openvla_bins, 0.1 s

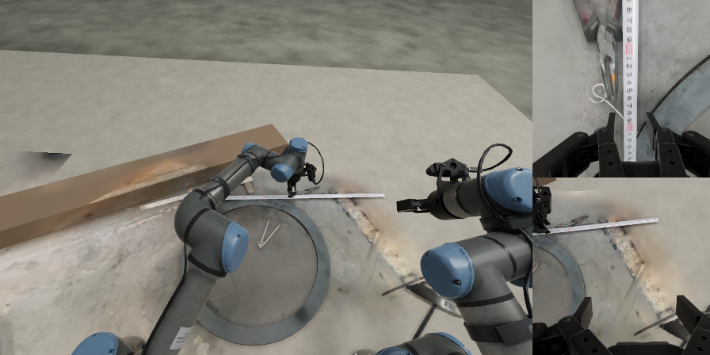R 428 94 699, 2 24 97, 100 5 -3, 87. L 115 74 1181, -3 66 75, 5 75 -66, 35. Camera 977, 3 -66 -75

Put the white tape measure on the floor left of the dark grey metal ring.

128 128 128 128 128 128 253 128 129 130 128 128 128 78
